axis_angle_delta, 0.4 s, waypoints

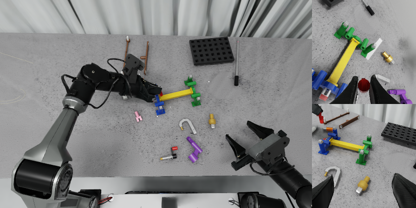R 208 -194 160, 80 46 -38, 53 -84 10, 68. L 353 56 140, 20 -81 -55, -67 -52 53, 14. Camera 61 52 740, 37 0 -93, 2 -100 0

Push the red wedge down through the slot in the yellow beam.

right position: 0.0 0.0 0.0; rotation: 0.33 0.30 0.89 0.1; gripper: 6.9
left position: 0.9 0.8 -2.1; rotation: 0.37 -0.78 -0.51 22.5; gripper: 0.0
